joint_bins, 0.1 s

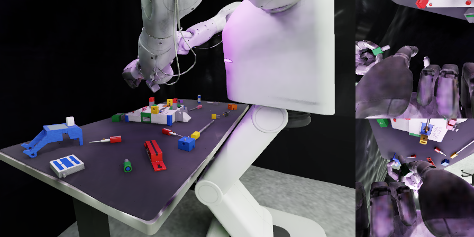R joints 117 -31 -38 87 -95 -29 19, 492 20 268, 16 48 -86, -43 -75 -50, 14, tips -36 -84 195, -33 -104 195, -18 -75 99, 1 -78 90, 19 -87 80. L joints 90 -58 -24 104 -62 -43 -15, 522 131 204, 46 -72 -52, 87 47 14, 25, tips -43 79 196, -41 112 196, -17 75 101, 3 76 93, 21 82 84. Camera -30 775 243, 47 -85 -26, -88 -48 0

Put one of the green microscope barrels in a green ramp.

128 128 128 128 128 128 128 0 128 128 128 128 128 128 128 128 128 128 128 128 128 128 128 128 128 128 128 128 128 128 73 128 128 128 128 128 128 128 128 128 128 128 128 128 128 128
